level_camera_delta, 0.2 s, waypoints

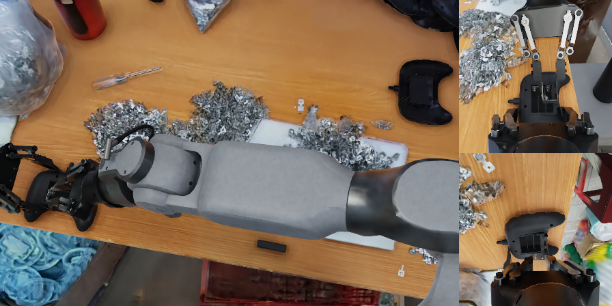R -288 995 244, -70 71 8, -19 -8 -98, 19. L -297 1027 262, 64 76 -10, -17 1 -99, 67. Camera 1038, 0 95 30, 100 0 0

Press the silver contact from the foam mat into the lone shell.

R496503501501499500496 L499502499500500501493
